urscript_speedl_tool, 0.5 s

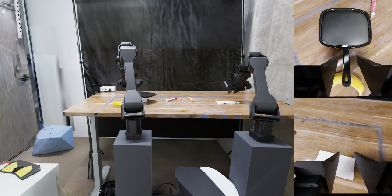R 615 229 1206, -10 78 62, 99 2 14, 39. L -96 211 1135, 29 89 35, 81 -4 -59, 48. Camera 301, 0 22 98, 100 1 0

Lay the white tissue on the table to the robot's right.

speedl(in_tool([0.009, 0.002, -0.057, 0.00, 0.00, 0.00]), a=5) # right
rq_move(141) # right
speedl(in_tool([0.022, -0.002, -0.065, 0.00, -0.05, 0.01]), a=5) # left
rq_move(116) # left
